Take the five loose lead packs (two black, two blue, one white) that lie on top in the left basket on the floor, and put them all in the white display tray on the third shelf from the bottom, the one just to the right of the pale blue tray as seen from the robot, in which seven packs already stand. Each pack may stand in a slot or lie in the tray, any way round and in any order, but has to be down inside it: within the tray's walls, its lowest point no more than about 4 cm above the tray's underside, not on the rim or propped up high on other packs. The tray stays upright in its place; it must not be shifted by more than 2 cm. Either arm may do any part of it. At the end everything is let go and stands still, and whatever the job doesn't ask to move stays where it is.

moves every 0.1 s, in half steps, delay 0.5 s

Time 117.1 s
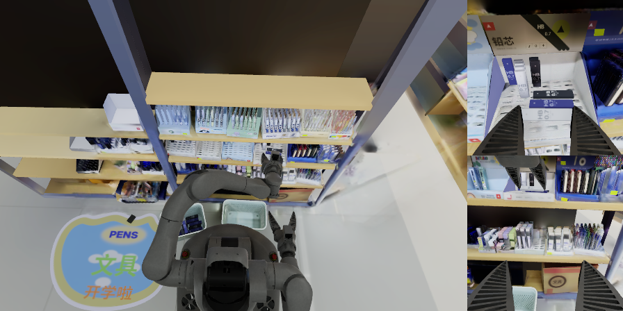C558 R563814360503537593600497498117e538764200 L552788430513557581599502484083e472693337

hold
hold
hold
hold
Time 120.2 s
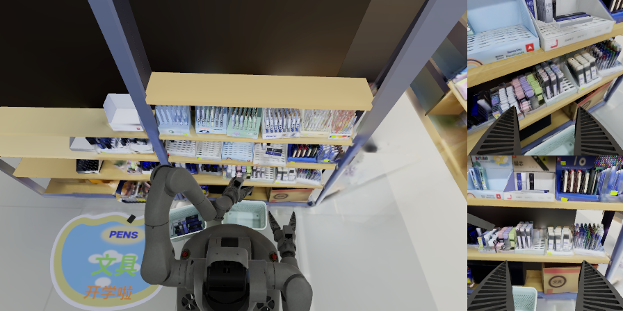C558 R563814360503537593600497498117e538764200 L513814401535564568586507449098e454682338

L449548485494510504500e459528526
L441552487492508506500
L445552487494508506500
L447550487494510506500
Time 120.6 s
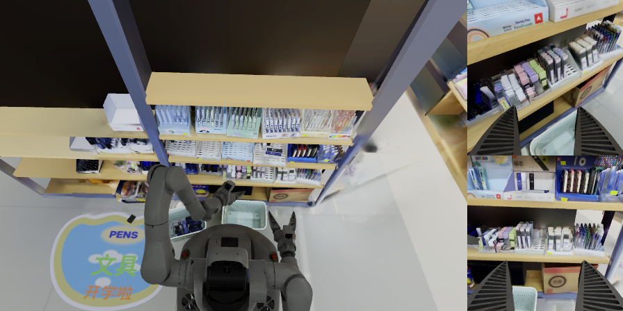C558 R563814360503537593600497498117e538764200 L502823398537568563582508443099e451685341

L447550487494510506500e413532521
L447548489494510506500e363534515
L434552494494504506500
L436550493494506504500
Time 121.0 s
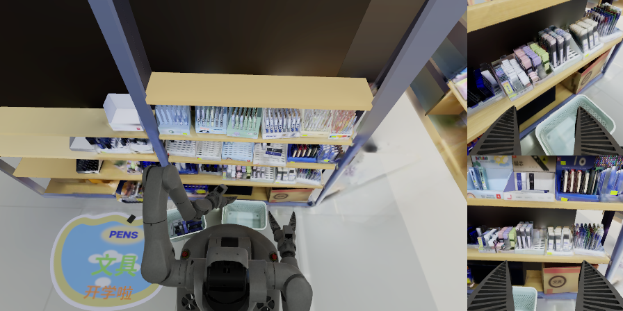C558 R563814360503537593600497498117e538764200 L493832395539571558578508438099e446690345

L435554491494506506500e389540486
L431554492492506508500
L437552487492506506500
L437552489494508506500e425538478
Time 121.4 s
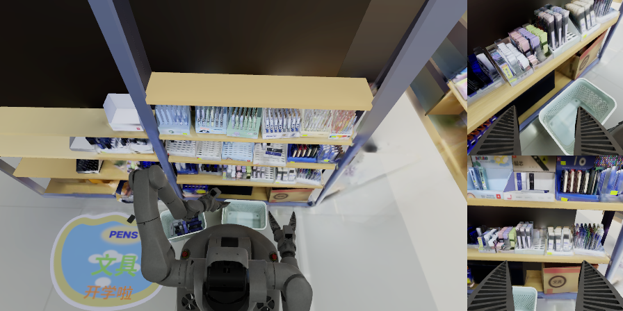C558 R563814360503537593600497498117e538764200 L483842391541575551572508431099e429696348

L435556487494508506500e431540476
L435554489494506506500
L435552487494506508500
L435554485492508508500e459532482
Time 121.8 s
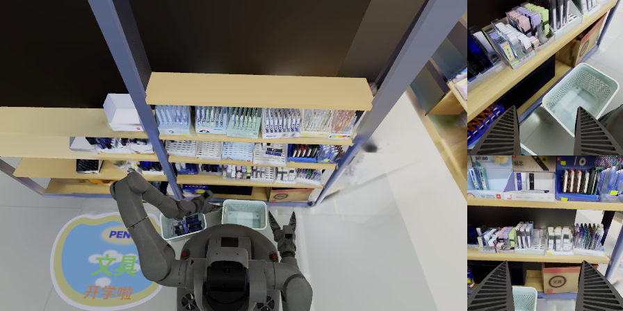C558 R563814360503537593600497498117e538764200 L472852389541579546567508426099e411704346

L435554485492508508500e459534480
L435554487494508506500
L437554485494508506500
L439552485494508506500
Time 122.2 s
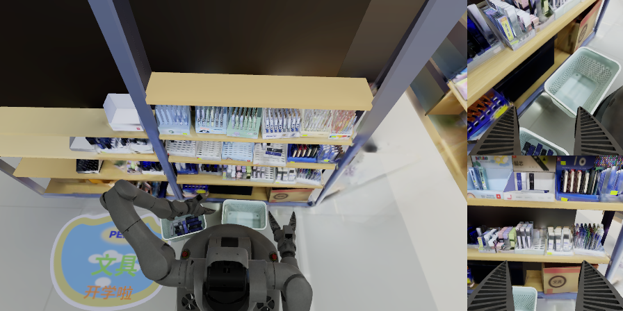C558 R563814360503537593600497498117e538764200 L462861386542582540562507422099e399711343

L441550487494510506500e467538478
L441552487494510506500e460542472
L427558484492504508500
L431558480492506508500
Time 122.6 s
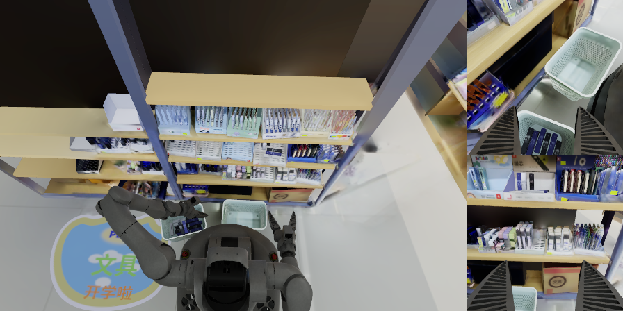C558 R563814360503537593600497498117e538764200 L452870384541585535557506418099e394716340

L439552485494510508500e483540487
L445550487494510506500e479542481
L433560478492506508500
L435562475492506508500
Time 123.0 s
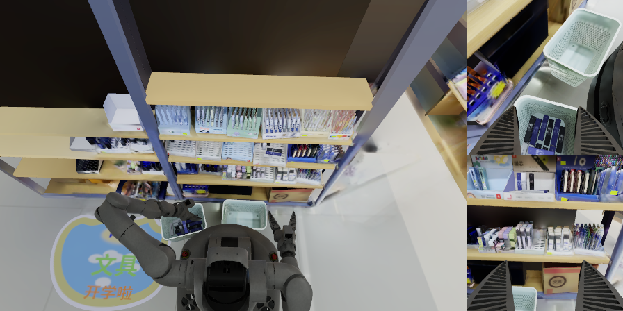C558 R563814360503537593600497498117e538764200 L442879382541587529550505413099e389723338

L449560485494508504500e498552496
L457564488496508504500e500560494
L455574478494504506500
L463576476494504504500
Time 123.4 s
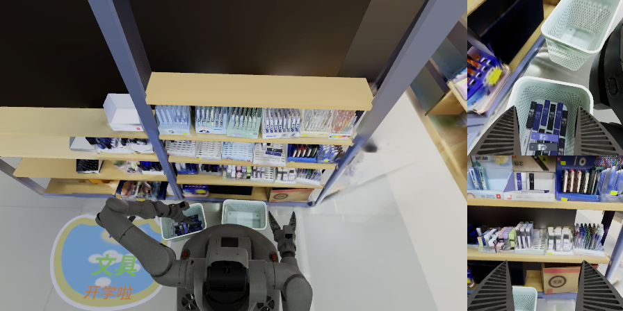C558 R563814360503537593600497498117e538764200 L430890378538590522544503410099e387731336

L477572487
L483568489498502502500
L491552488
L496542492
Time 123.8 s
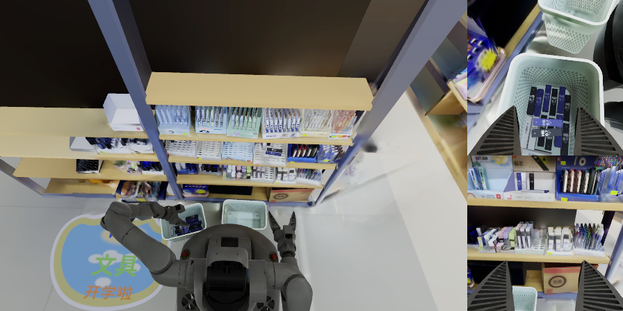C558 R563814360503537593600497498117e538764200 L421902377536592517539502408099e387741336

L498536498
L498532498
L498526498
L498522498
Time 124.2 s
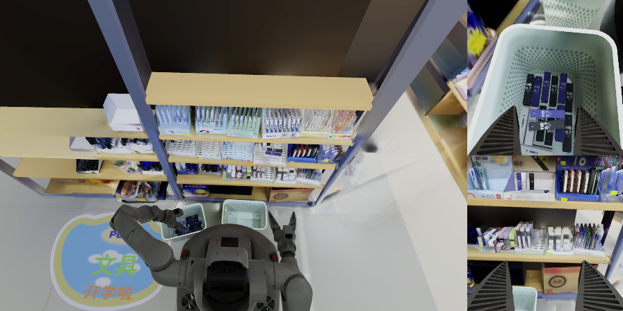C558 R563814360503537593600497498117e538764200 L416914375535592515537501407099e392753337

L500516500
L500512500
L500512504
L498512504
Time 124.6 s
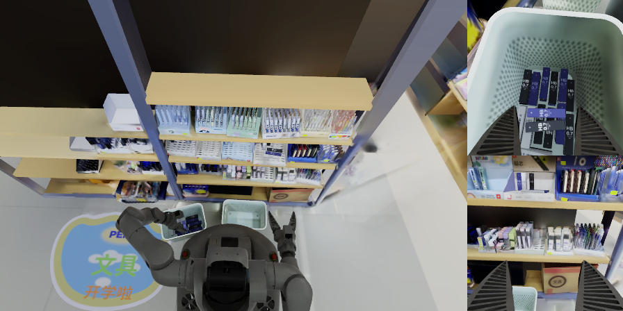C558 R563814360503537593600497498117e538764200 L416920374535593515537501407099e395760337

L498512502
L498510502
L500506502
hold
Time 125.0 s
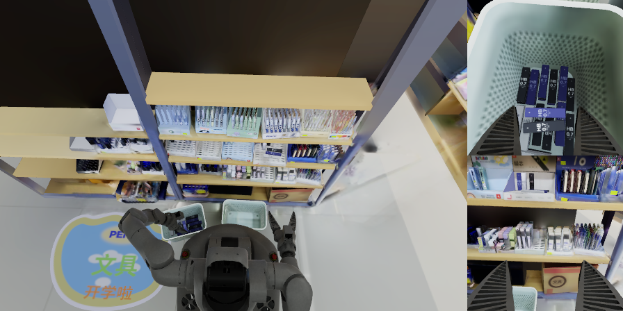C558 R563814360503537593600497498117e538764200 L416923374535593514537501407099e397763337

L500500506
L498498506
L498498506
hold
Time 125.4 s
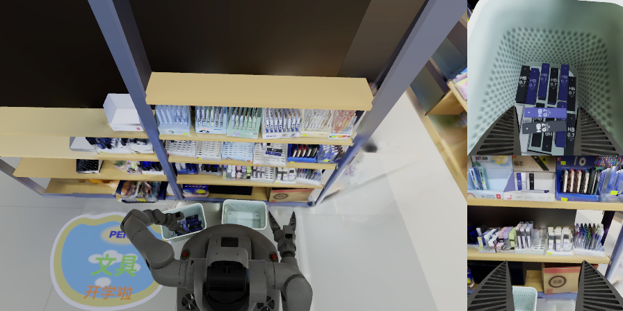C558 R563814360503537593600497498117e538764200 L416926374535593514537501407099e399766337

hold
L498508502
L500518502
L502530498498502500500
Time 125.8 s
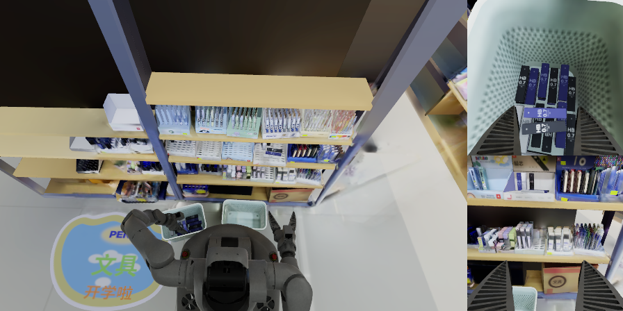C558 R563814360503537593600497498117e538764200 L416926374535593514537501407099e399767336

L502536496
L502534494
L501532490
L502524492
L502520492
L502514494
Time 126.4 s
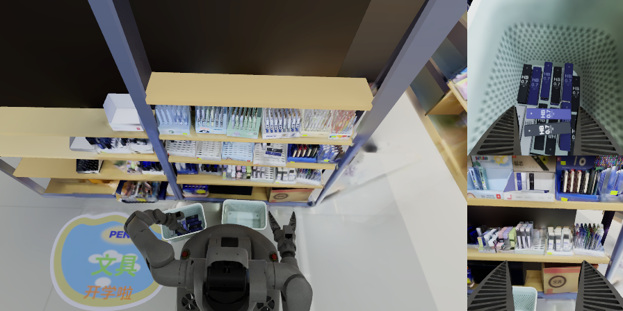C558 R563814360503537593600497498117e538764200 L416928375535593515537501407099e401770336

L502510494
L502506496500502500460
L502504498500502500460
L502502498500500500477
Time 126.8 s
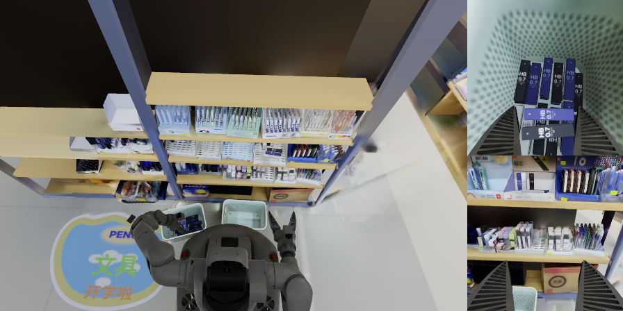C558 R563814360503537593600497498117e538764200 L416934375535593514537501407099e407778334

L502502498500500500477
L500502496500500500477
L500492496
L500482496
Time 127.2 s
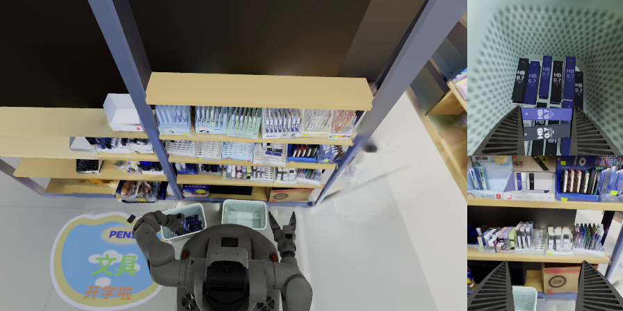C558 R563814360503537593600497498117e538764200 L416936375535593514536501407083e408781332

L496454500
L494434504
L493408512
L493394512
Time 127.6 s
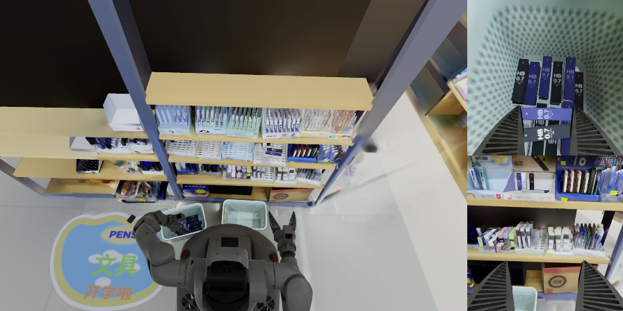C558 R563814360503537593600497498117e538764200 L416936375535593514536501407083e408780333

L495392514
L497394518
L497410516
L497426514
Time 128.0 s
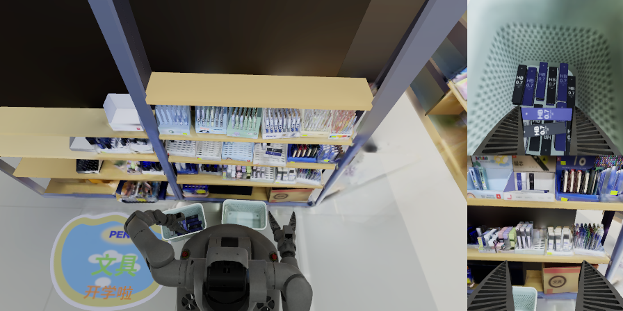C558 R563814360503537593600497498117e538764200 L417927373535593513535500406083e400767336

L497452510e467458474
L498468506e473476475
L494488496
L496498494
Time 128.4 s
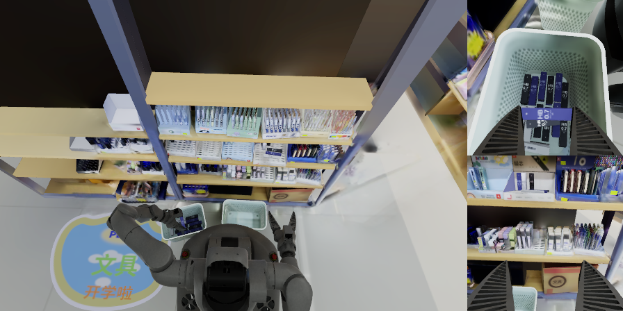C558 R563814360503537593600497498117e538764200 L416908373535593513536500407083e389747336

L496502496
L498502496
L498502496
L498500496
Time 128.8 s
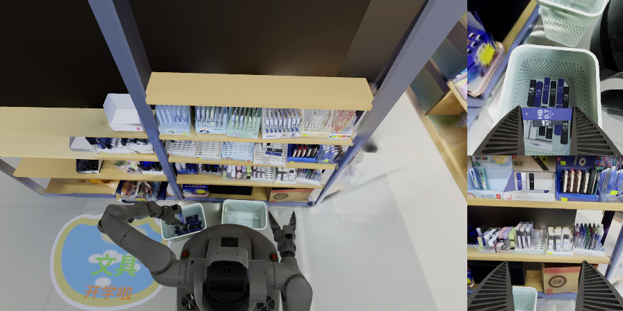C558 R563814360503537593600497498117e538764200 L416898375535592515536501407083e384739333

hold
hold
hold
hold
L510492501500498500490
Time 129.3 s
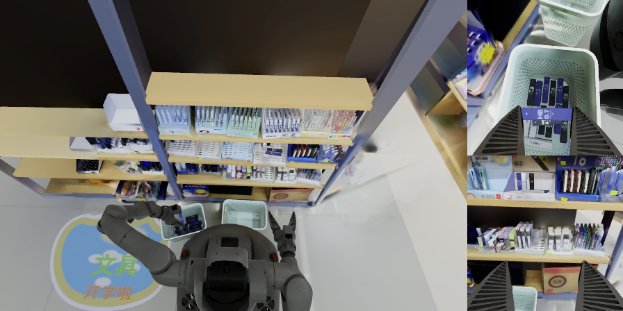C558 R563814360503537593600497498117e538764200 L416898375535593514536501407083e384738332

L520482505502496498490
L545458518506490494490
L565440523508486494490
L582424530510484491490
L588416531511482489490e474464463
L590414531511482489490e476468465
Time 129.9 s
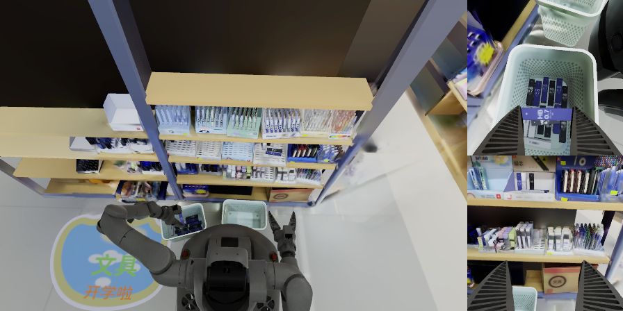C558 R563814360503537593600497498117e538764200 L417897375535593514536501407083e383737332

L590414531509482489490
L590414531510482491490
L590414529512484491490
L592416527512484491490
